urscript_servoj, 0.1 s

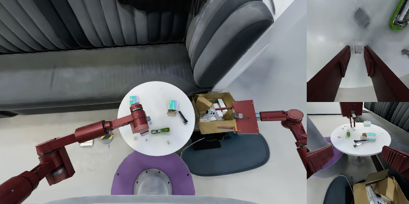R joints 117 -46 -97 -74 107 86 -102, 405 -353 127, 7 88 -47, 100 -8 1, 92. L joints 39 89 -17 -85 -28 93 -2, 391 68 22, -1 0 -100, -94 -34 1, 24. Base. Head 0 69. Camera 225 0 824, 36 0 -93, 1 -100 0
servoj([2.0494, -0.8108, -1.6855, -1.2847, 1.8645, 1.5082, -1.7768]) # right
rq_move(0) # right
servoj([0.6746, 1.5584, -0.3035, -1.4824, -0.4827, 1.6271, -0.0348]) # left
rq_move(189) # left
set_base([0.000, 0.000, 0.0000])
set_head([0.0012, 1.1984])

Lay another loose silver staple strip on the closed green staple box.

servoj([0.6783, 1.5591, -0.2998, -1.4653, -0.4791, 1.6100, -0.0322]) # left
rq_move(187) # left
set_base([0.000, 0.000, -0.0002])
